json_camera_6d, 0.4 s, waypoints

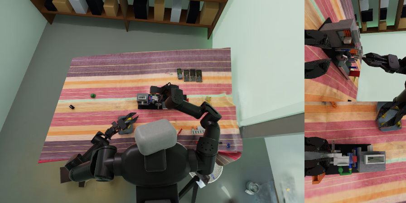R 55 -18 1178, -28 24 93, 4 -96 26, 10. L -130 111 1208, 79 -53 31, 60 76 -24, 24. Camera 1286, -2 -30 -96
{"right": {"position": [0.055, -0.018, 1.178], "rotation": [-0.961, -0.106, -0.257, 0.036, -0.964, 0.262], "gripper": 0.010}, "left": {"position": [-0.130, 0.111, 1.208], "rotation": [0.111, -0.378, -0.919, 0.600, 0.763, -0.241], "gripper": 0.024}}

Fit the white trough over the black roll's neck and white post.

{"right": {"position": [0.054, -0.016, 1.185], "rotation": [-0.965, -0.096, -0.244, 0.026, -0.962, 0.273], "gripper": 0.000}, "left": {"position": [-0.130, 0.111, 1.208], "rotation": [0.110, -0.377, -0.920, 0.600, 0.763, -0.241], "gripper": 0.025}}
